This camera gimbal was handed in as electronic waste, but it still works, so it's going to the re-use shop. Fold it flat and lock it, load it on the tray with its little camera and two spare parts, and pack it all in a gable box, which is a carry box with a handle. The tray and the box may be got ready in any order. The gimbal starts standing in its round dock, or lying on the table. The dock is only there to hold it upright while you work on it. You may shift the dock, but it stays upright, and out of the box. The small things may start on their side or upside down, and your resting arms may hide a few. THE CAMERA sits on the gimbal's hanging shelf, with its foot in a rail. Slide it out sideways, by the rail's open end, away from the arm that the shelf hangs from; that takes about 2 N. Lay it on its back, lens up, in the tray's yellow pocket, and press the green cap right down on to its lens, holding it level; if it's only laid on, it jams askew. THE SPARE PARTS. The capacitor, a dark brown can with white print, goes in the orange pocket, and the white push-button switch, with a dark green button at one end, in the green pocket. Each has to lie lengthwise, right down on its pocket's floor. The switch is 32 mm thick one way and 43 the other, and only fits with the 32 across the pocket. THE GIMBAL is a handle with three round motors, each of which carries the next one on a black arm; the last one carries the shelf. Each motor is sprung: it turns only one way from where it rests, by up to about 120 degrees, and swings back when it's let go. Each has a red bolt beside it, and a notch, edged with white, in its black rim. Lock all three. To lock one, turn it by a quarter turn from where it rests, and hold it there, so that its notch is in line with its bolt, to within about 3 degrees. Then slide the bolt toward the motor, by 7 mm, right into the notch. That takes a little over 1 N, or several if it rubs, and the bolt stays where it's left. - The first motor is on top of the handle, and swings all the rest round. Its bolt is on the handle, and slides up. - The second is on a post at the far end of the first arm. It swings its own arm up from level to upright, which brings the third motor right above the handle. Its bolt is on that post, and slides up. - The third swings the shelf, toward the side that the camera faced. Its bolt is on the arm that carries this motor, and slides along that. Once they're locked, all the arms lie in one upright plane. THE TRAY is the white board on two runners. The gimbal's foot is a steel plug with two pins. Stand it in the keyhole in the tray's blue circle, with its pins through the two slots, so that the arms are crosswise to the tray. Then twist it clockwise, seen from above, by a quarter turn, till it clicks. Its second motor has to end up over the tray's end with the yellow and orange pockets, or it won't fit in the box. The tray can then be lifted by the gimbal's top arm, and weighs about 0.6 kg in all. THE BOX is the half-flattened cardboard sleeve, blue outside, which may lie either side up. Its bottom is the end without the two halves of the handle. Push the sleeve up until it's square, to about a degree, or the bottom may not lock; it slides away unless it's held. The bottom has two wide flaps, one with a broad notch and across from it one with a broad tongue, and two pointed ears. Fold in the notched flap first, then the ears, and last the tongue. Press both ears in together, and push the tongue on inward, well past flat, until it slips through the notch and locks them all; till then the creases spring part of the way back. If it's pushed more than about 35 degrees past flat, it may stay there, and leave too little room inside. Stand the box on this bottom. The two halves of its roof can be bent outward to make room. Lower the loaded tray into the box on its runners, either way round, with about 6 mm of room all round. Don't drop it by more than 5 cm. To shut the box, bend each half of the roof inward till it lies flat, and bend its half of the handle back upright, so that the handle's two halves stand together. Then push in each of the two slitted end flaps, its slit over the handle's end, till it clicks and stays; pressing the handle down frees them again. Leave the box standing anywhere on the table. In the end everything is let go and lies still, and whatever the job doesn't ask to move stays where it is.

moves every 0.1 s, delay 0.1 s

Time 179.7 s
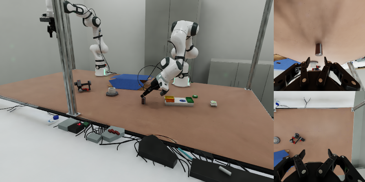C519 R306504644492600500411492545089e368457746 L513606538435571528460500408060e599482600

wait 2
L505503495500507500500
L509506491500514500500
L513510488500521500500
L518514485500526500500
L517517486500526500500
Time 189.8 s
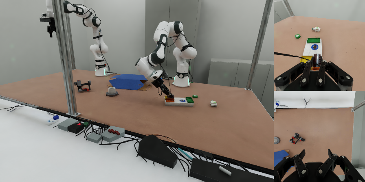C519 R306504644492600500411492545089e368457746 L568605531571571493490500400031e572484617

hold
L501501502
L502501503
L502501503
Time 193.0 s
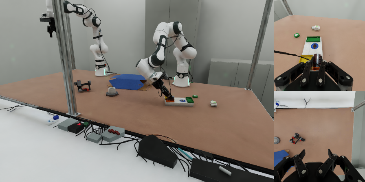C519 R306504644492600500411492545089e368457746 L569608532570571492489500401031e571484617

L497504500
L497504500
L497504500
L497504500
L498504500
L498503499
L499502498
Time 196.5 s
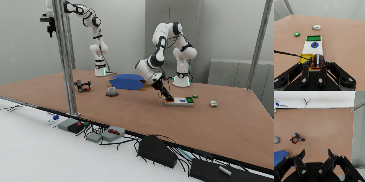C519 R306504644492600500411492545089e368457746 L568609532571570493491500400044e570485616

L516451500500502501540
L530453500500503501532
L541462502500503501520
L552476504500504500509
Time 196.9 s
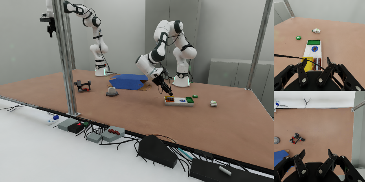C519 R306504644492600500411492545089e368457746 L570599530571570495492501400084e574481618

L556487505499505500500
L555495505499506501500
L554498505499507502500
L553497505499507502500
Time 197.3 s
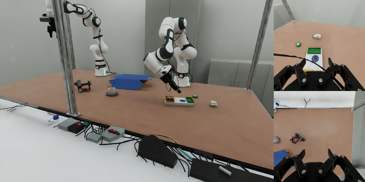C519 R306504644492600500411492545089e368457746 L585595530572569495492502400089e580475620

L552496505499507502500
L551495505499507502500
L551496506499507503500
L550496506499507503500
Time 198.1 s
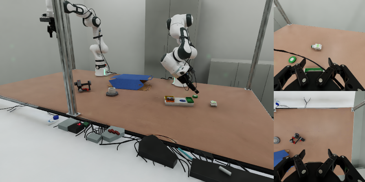C519 R306504644492600500411492545089e368457746 L617595529572568492488501401089e592469621

L546500507500507504500
L545501507500507504500
L537511508500507504500
L526519508499507504500
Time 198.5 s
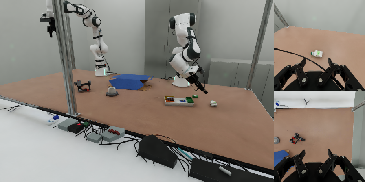C519 R306504644492600500411492545089e368457746 L632596529572569491487501401089e598467620

L517524508499507503500
L511525507499507502500
L505520505499505502500
L502520504498504501500
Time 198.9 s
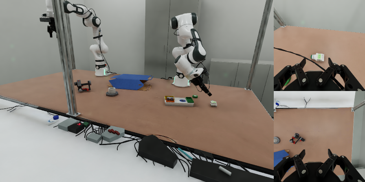C519 R306504644492600500411492545089e368457746 L639600530570570490483502401089e600467619

L500519502498504501500
L500518502498504501500
L500517502498503501500
L501516501498503501500
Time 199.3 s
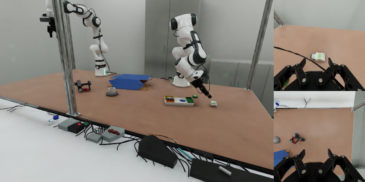C519 R306504644492600500411492545089e368457746 L640604530570570489483503402089e598469617

L500515500497503501500
L500514499497503501500
L499512499497503501500
L499509499498503501500
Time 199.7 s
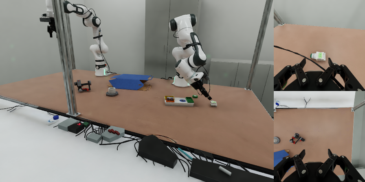C519 R306504644492600500411492545089e368457746 L640608531570570490483503402089e597470615

L498506498498503501500
L498505498497503501500
L497504498497503502500
L497504498497503502500
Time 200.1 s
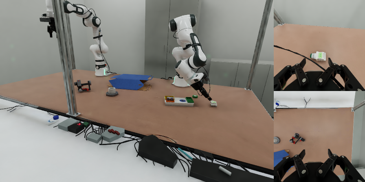C519 R306504644492600500411492545089e368457746 L641609531571570490483503402089e597471614

L498504499498503501500
L498504499498503501500
L498504499498503501500
L498504499498503501500
L497504499498503501500
L497504499498503501500
L498504500498503501500
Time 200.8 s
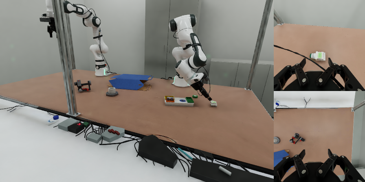C519 R306504644492600500411492545089e368457746 L641609530570570489482502402089e597471614

L498504501498503501500
L498504501498502501500
L498504502
L498504502
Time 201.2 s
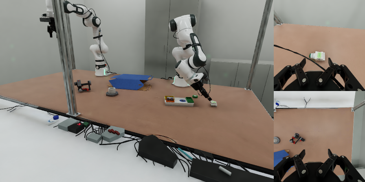C519 R306504644492600500411492545089e368457746 L640609530570570488482502402089e597471614

L498504502
L498504502
L499503503
L500502504
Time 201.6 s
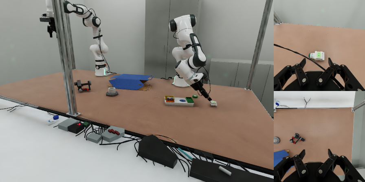C519 R306504644492600500411492545089e368457746 L640609530570570487481501402089e596471614

L500501504
L500500503
L500499502
L500499502
L501499502
L503503502500502501500
L506506502500504501500
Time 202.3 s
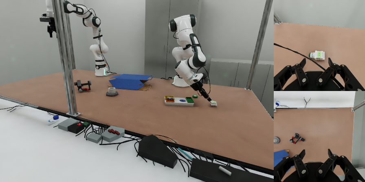C519 R306504644492600500411492545089e368457746 L640610530570570486480500402089e596471614

L510510503500504501500
L512512504500504500500
L513513503500503500500
L512513501
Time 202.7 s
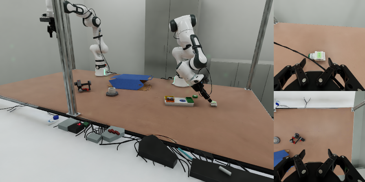C519 R306504644492600500411492545089e368457746 L642613530569571483476500403089e597472613

L512513500
L511511498
L510509497
L507505495
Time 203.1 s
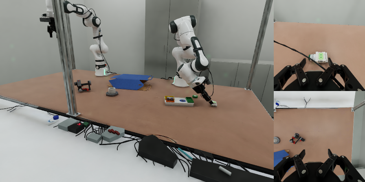C519 R306504644492600500411492545089e368457746 L646617531568571483475501403089e596474610

L506503493
L506503492
L507503492
L508504492
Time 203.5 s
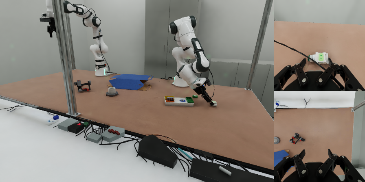C519 R306504644492600500411492545089e368457746 L647619531568571483475501403089e596476608

L507503493
L505501493
L503500493
L502498494
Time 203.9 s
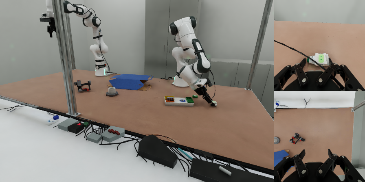C519 R306504644492600500411492545089e368457746 L649620531568571483475501403089e596477607

L501498494
L501498494
L501498494
L501498494
L501498495
L501498495
L501498497
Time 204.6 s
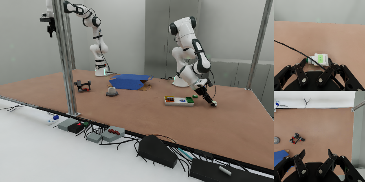C519 R306504644492600500411492545089e368457746 L649620530568571483475500403089e595477607

L501499498
hold
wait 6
L499500500500501500460
L499500500500501500460
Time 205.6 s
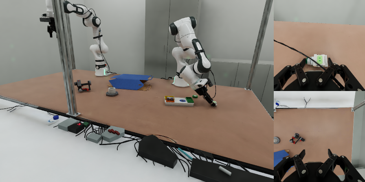C519 R306504644492600500411492545089e368457746 L649620529568571482475500403088e595477607

L499500500500501500460
L500500502500500500460
L500500502500500500460
L500500502500500500460
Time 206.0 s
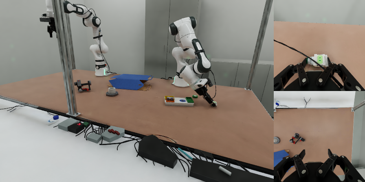C519 R306504644492600500411492545089e368457746 L649620529568571482474500403080e595477607

hold
L500500502
L500500502
L500500502
L500500502
L499500502
L499500502
L499500502
L499500502
L499500502
L499500502
L499500502
L499500502
L499500502
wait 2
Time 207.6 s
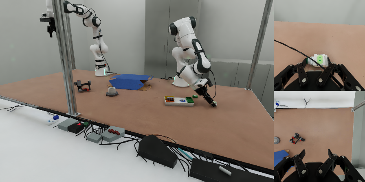C519 R306504644492600500411492545089e368457746 L649620529568571481474500403080e595477607

hold
R510511498498500497460 L500486502501499503490
R521522497496501495460 L500473502502499506490
R527528496495501494460 L500464502502499507490
R534533497493501492466 L499458503504498513490
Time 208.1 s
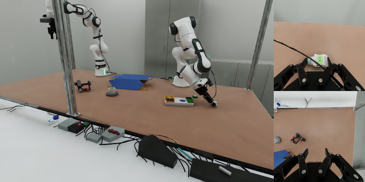C519 R308507643494600499411495545063e369457747 L649618528568571481474499404080e596476608

R540534500492502490481 L498457505506497518490
R539530502491502490490 L499460507506497519490
R540530504491503490500 L498462507506498521490
R541531504491503490500 L494463507505498523490
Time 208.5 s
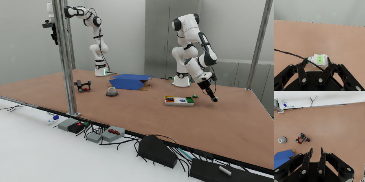C519 R316518640503600493411506545036e370456750 L649609528559580485476500403080e604469614

R540529504491503490500 L491467506505499522490
R540530503492505490500 L486468505504499522490
R541531503493507490500 L482469505504500522490
R538528503493508491500 L480472506504500520490
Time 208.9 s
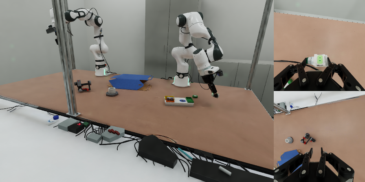C519 R325527639513598486414518547036e372455755 L648602529542590490479499402080e613463622

R539529502494509491500 L477475507505500520490
R540530502493509491500 L474477508505499521490
R538527503494509491500 L474479507505500520490
R538528503495510492500 L473481506505500520490
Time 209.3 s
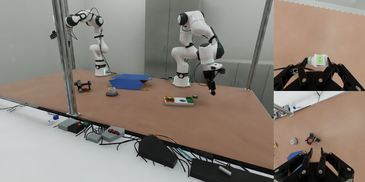C519 R335537637521596480419529552036e374454757 L641598530525597495482499402080e617461626

R539528503495511493500 L471483505505500521490
R537526503496511494500 L472484502504500520490
R538527503497512494500 L471484501503500521490
R538528503497513494500 L469485500503500522490
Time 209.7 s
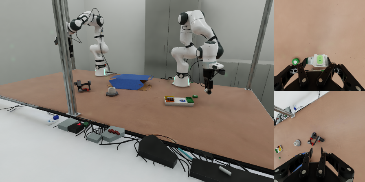C519 R343546636525594475426535557036e375454759 L634598533509600499484501401080e618460628

R535525503497513494500 L471485499503501521490
R535527503498513494500 L470485498502501521490
R536527503498513494500 L469485497502501522490
R533525503498513495500 L470486496501500521490
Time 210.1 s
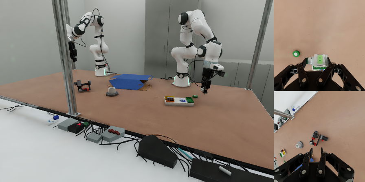C519 R353555635527592471435540565036e377454759 L627597535491600503486502401080e618460628

R532528501499513496500 L469487495501500522490
R530532500500514498500 L468488494501500523490
R527531498501513498500 L470490493501501521490
R523537495501514499500 L470491492501501522490
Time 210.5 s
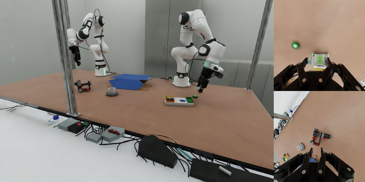C519 R363565635527590467446543572036e378454758 L617596537470595506488503401080e619460627

R519542492502514499500 L469492490501500522490
R515542491502514499500 L470492489501500521490
R512545489502514498500 L470495489500500522490
R510546487502514498500 L469497488500500523490
